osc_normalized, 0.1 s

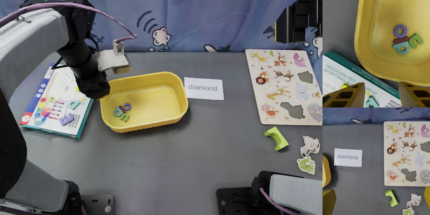R 273 -272 310, 47 0 -88, -1 -100 0, 94. L 296 165 104, 4 -12 -99, -92 -39 1, 37. Camera -25 33 625, 44 -5 -90, -5 -100 3

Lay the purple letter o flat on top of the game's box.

[0.000, 0.000, 0.000, 0.000, 0.000, 0.000, -1.00, -0.017, -0.037, -0.012, -0.008, -0.001, 0.020, 0.21]
